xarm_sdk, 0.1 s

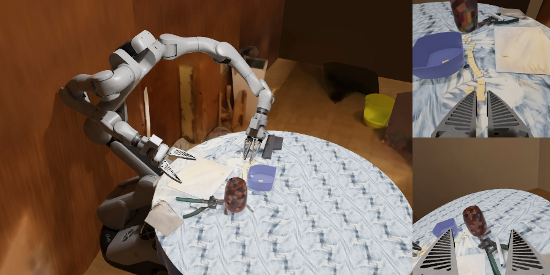R 335 -264 189, 92 -1 -38, -13 -95 -29, 119. L 518 110 31, -8 -65 -76, -99 12 0, 22. Camera 855 -1468 1255, -28 78 -56, 94 34 0
right.set_servo_cartesian([334.5, -263.6, 189.5, -142.4, -61.4, -42.1])
right.set_gripper_position(840)
left.set_servo_cartesian([518.3, 109.6, 31.0, 179.9, -40.9, -96.9])
left.set_gripper_position(157)

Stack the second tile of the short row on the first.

left.set_servo_cartesian([518.6, 108.2, 28.7, 180.1, -41.1, -97.0])
left.set_gripper_position(159)
